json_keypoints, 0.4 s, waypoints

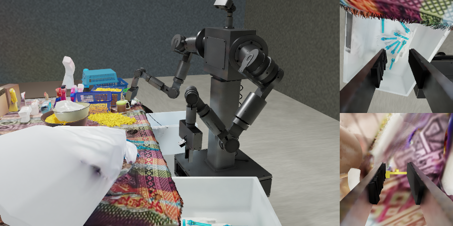R 461 -645 16, 26 -17 -95, -55 -84 0, 30. L 422 526 128, 2 -2 -100, 1 -100 2, 31. Camera 935 1679 815, -32 -88 -34, -94 34 0
{"right": {"points": [430.0, -625.2, 130.0, 474.6, -624.4, 15.8, 447.6, -666.0, 15.8]}, "left": {"points": [420.2, 529.0, 248.0, 422.5, 500.4, 128.7, 422.2, 551.8, 127.4]}}

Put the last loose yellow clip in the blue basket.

{"right": {"points": [417.0, -618.2, 194.1, 460.2, -619.3, 79.9, 435.5, -657.5, 80.0]}, "left": {"points": [420.2, 529.0, 248.1, 422.6, 500.4, 128.8, 422.3, 551.7, 127.5]}}
